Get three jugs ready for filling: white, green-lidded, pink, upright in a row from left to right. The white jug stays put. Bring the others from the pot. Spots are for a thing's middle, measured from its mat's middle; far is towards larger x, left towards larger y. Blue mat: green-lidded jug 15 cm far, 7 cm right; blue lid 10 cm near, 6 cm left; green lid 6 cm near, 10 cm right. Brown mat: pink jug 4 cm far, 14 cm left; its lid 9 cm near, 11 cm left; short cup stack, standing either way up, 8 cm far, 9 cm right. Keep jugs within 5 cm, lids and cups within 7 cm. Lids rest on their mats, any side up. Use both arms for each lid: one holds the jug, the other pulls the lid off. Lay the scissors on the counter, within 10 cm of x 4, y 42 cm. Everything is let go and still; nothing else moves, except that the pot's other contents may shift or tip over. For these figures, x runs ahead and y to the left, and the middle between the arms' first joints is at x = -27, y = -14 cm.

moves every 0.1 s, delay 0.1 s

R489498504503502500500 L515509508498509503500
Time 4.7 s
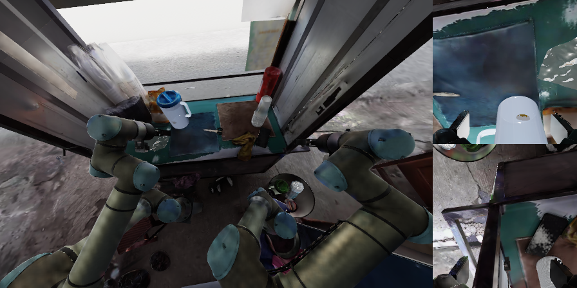C563 R603640320505589546400501509088 L420638337506588547400502509087

R477496509506503499500 L531518515496518505500
R464494514509505499500 L543525521495525507500
R461493516509506499500 L543524521495524507500
R460493520510506499500 L542524521495524507500
R462494523510506498500 L542523521495524507500
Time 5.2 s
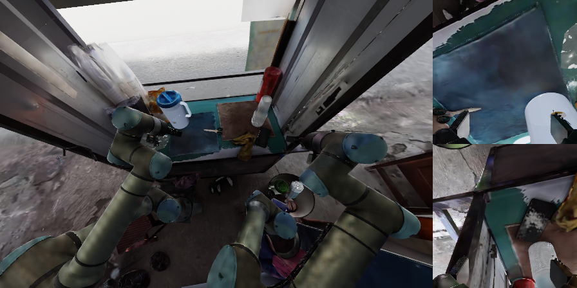C563 R591638326509583555401501516088 L434647344511591539407495537087

R467496529510505498500 L542523521495525506500
R471498533509505498500 L543523521495525507500
R478500539508505498500 L543523521495524507500
R481501541507505498500 L543523521495524507500
R486503543507504498500 L542524521495524507500
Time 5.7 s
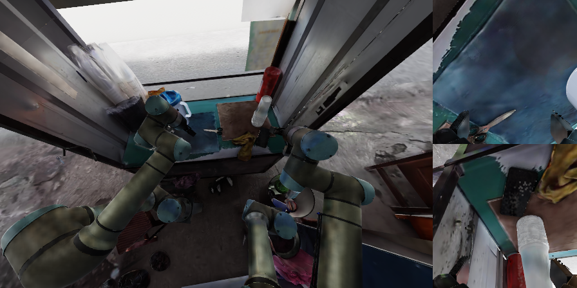C563 R576636342518573566403501525088 L455659355513596525432490573087

R487502543507503498500 L542524521495525507500
R489502544506503498500 L542524521495524507500
R490502545505503499500 L542523521494524507500
R491502545506503498500 L542524521494524507500
R491503545506503498500 L542524521495525507500
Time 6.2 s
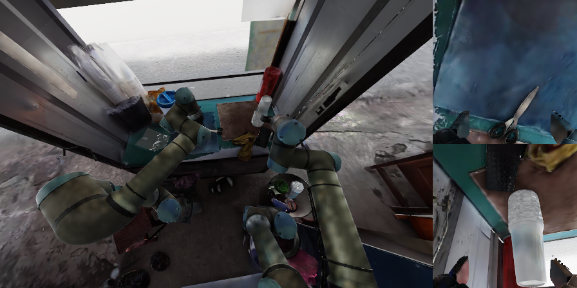C563 R571637360522567571404501529088 L471668364510599513462492592087

R490503544506503498500 L542524521495525506500
R490502545506503499500 L542524521495524507500
R490502542506503498500 L542524521495524507500
R491502539505503498500 L542524521495524507500
R495501523503502499500 L526515513497516504500
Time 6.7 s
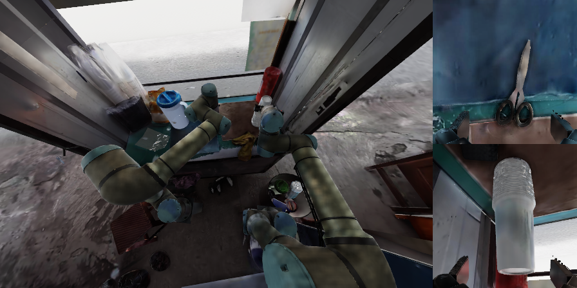C563 R566639380527559576406500534088 L490679374502600502500498600087

R498500510 L511507505498507502500
hold
hold
hold
hold
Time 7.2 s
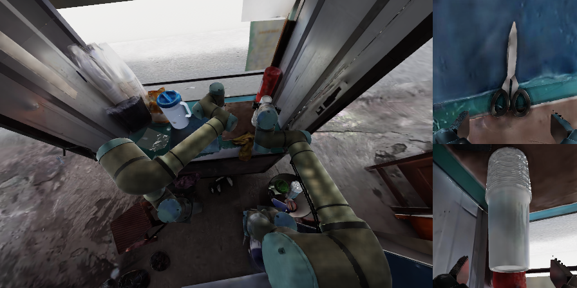C563 R565639384529558577406500535088 L495682377500600500510500599087

hold
hold
hold
hold
hold
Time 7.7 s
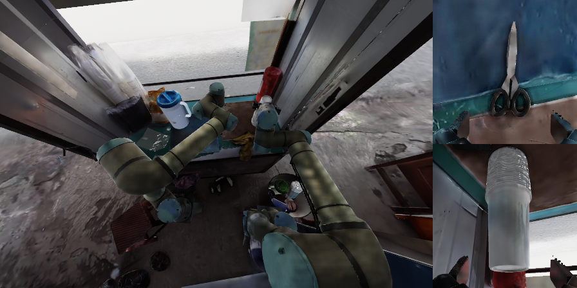C563 R565639384528558577406500535088 L495682377500600500510500599087

hold
hold
hold
hold
hold
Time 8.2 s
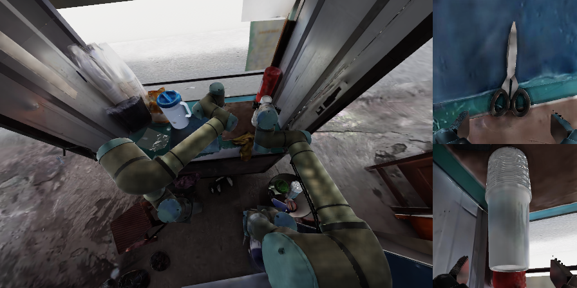C563 R565639384528558577406500535088 L495682377500600500510500599087

hold
hold
hold
hold
hold
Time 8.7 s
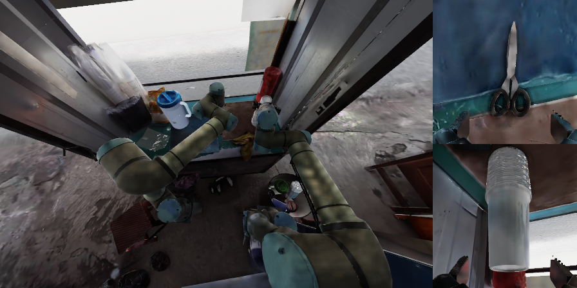C563 R565639384528558577406500535088 L495682377500600500510500599087

hold
hold
hold
hold
hold
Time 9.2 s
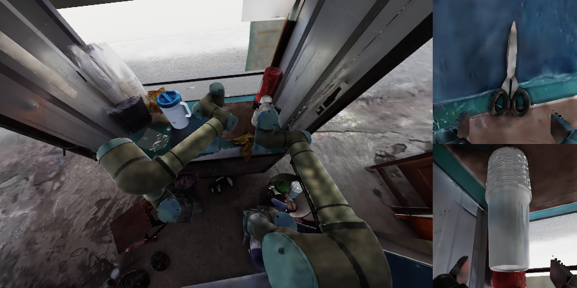C563 R565639384529558577406500535088 L495682377500600500510500599087

hold
hold
hold
hold
hold
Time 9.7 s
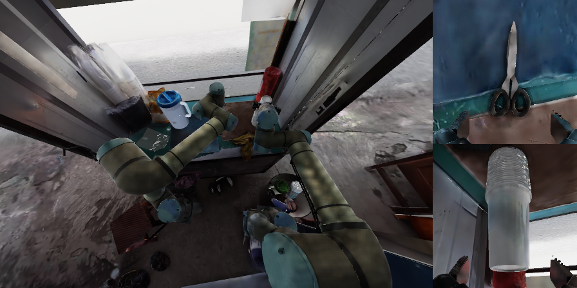C563 R565639384529558577406500535088 L495682377500600500510500599087

hold
hold
hold
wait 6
R505509513 L500517502
R509517525 L501535503
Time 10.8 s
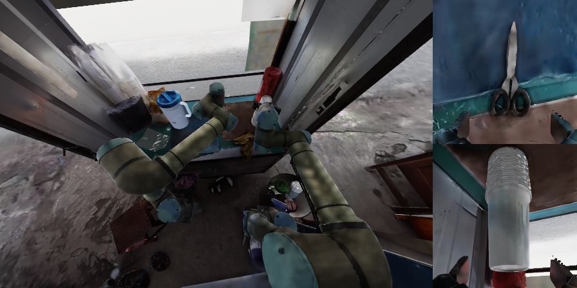C563 R566639384529557577406500535088 L495683377500600500510500599087

R512523532 L500542503
R510521529 L500535501
R509519526 L499529500
R508518524 L500528500
R508518522 L500517500
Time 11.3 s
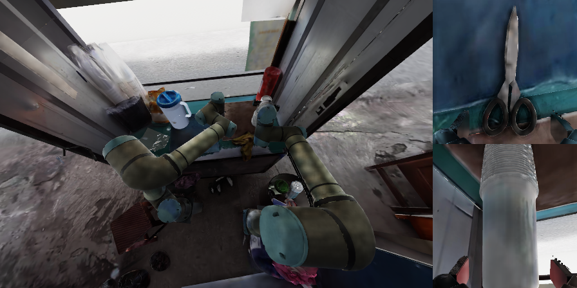C563 R570647397529557577406500535088 L495698377500600500510500599087

R509518522 L500508500
R506512514 L500501500500501500460
R502506506 L500500500500501500460
L500500500500500500460
L500500500500500500460
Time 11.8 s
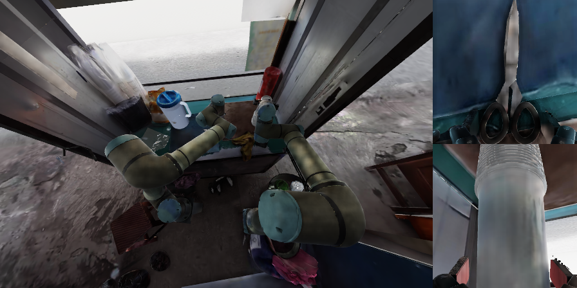C563 R572652403529557577406500535088 L495701377500600500511500599068

L500500500500500500460
L500500500500500500460
L500500500500500500460
hold
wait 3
R500500500500500500460
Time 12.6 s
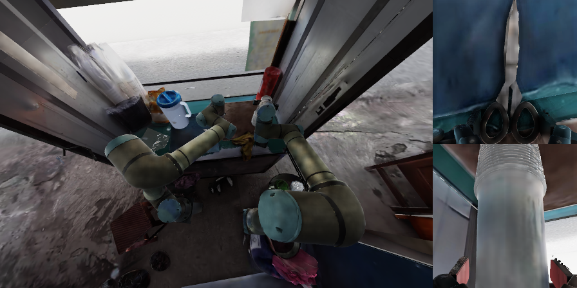C563 R572652403529558577406500535088 L495701377500600500511500599065

R500500500500500500460
R500500500500500500460
R500500500500500500460
R500500500500500500460
R500500500500500500460
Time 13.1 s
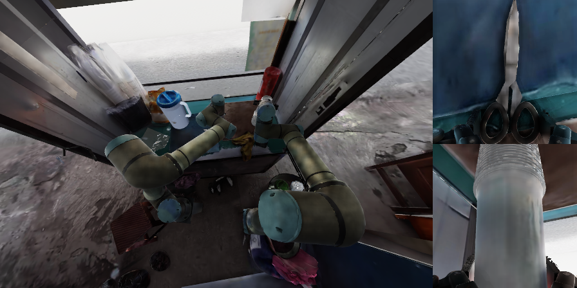C563 R572652403529558577406500535072 L495701377500600500511500599065

R500500500500500500460
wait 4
L496487500
L493473499
L482461496
L473460493
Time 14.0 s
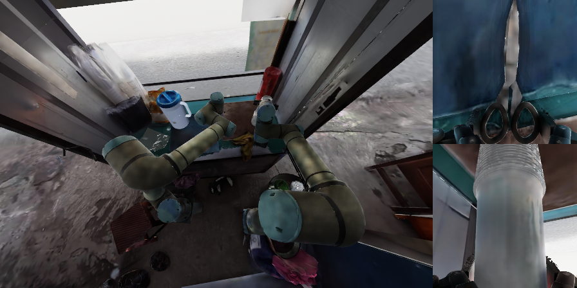C563 R572652403529558577406500535072 L493696377500600499511501599065

R500487500 L468464491
R500475500 L470469491
R501476500 L482481494
R500488500 L491492497
R500498500
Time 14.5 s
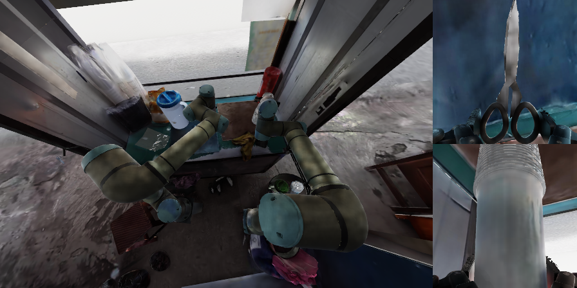C563 R572647403528558576406500535072 L482682374500600500511500599065

R500498500
R501498500
R501498500
R500498500
R500498500
R500498500
R500498500
R500498500
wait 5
R499500520 L482500489500498500490
R498500540 L464500478500497500490
R497501559 L448499469500496500490
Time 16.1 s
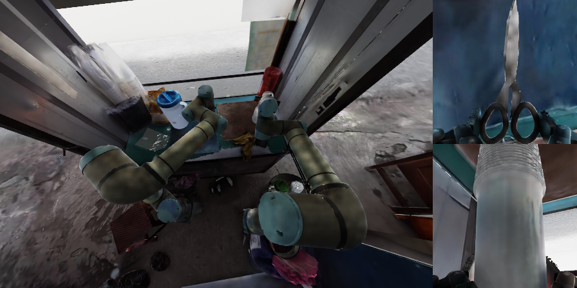C563 R572646407528557577406500535072 L478682371500600500510500599065

R496503561 L447499468500496500490
R497507549 L445499468500496500490
R497512535 L446499468500496500490
R499518516 L446499468500496500490
R499521508 L445499467500496500490
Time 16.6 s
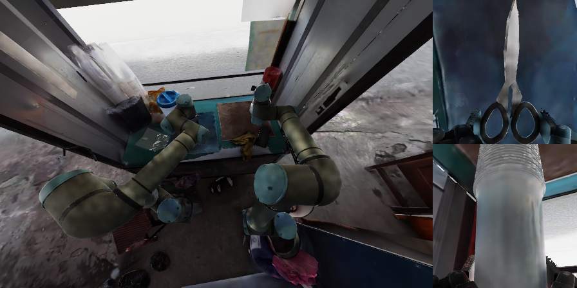C563 R570648428528557577406500535072 L454682356500600500504500600065

R500516501 L444500467500496500490
R500509500 L445500468500496500490
R500503500500500500516 L444502470500496500490
R500503500500500500516 L443503472500496500490
R500502500500500500516 L441505474500496500490
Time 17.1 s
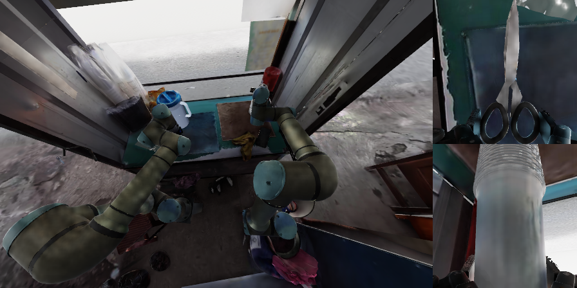C563 R570652429528557577406500535073 L429682342500600500497500600065

R500503500499500500512 L441506476500496500490
R494492485 L440508480500497500490
R488480470 L440510482500497500490
R480469455499501502500 L440511484500497500490
R477468453498501504500 L440511484499497500490
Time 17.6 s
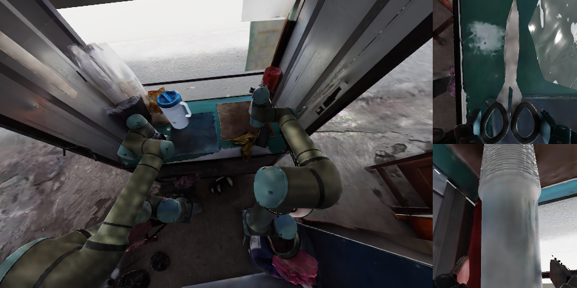C563 R567647423528558577406500535087 L402685331500600500492500600065

R471477461495503510463 L450514488
R469486472492505515463 L460517490499498500490
R468496484490506519463 L476521494
R470498489490506520478 L485523496
R471502493491506520493 L496526499
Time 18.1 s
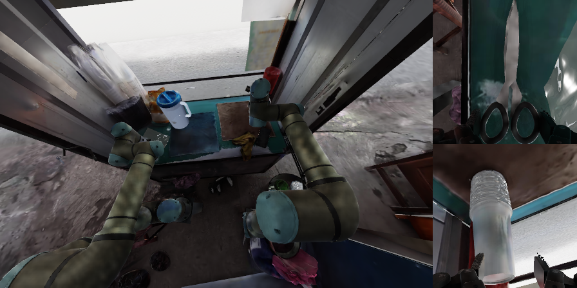C563 R555639408520570568410486542053 L383693326500600500489500599065

R471502494491506520500 L499527500
R471505494490506519500 L500517500
R471504494490506519500 L500507500
R472504494490506519500 L500500500500500500516
R472504494490506520500 L500500500500500500516
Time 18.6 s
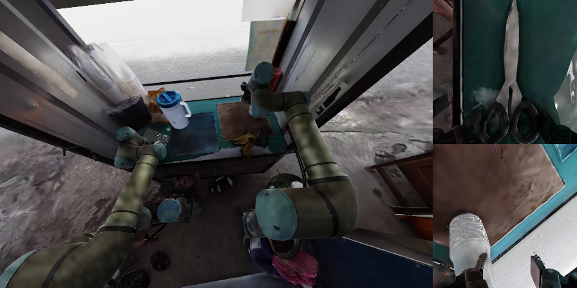C563 R542639405502583555422467554050 L382700326500600500489500599065

R473504494490506520500 L500500500500500500516
R472504494490506519500 L500500500500500500513
R472504495490506519500 L500482500
R472504495490506519500 L500464500
R473504495490506520500 L506448507506499501460
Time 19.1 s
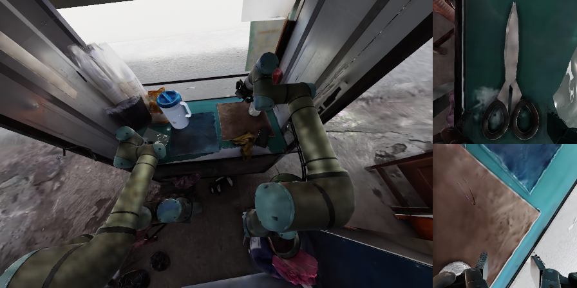C563 R529640402480589542440455566050 L382697326500600500489500599081

R473504494490506519500 L511447513511499502460
R473504495490506519500 L518455520517498504460
R472503495490506519500 L520464523519498504460
R472503495490506520500 L523473525520497505473
R473503494490506520500 L523476524520497504481
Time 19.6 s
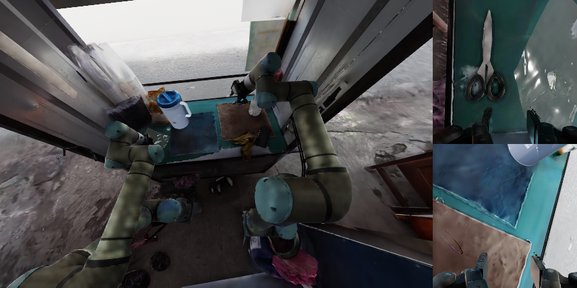C563 R516640399457585531462451579050 L388677333495598521487478597035

R473504494490506520500 L523477524520497504493
R473504494490506519500 L522478524521497504500
R472503495490506519500 L522477525521497505500
R473503495490506519500 L522478524521497505500
R473503495490506520500 L523477524521498504500
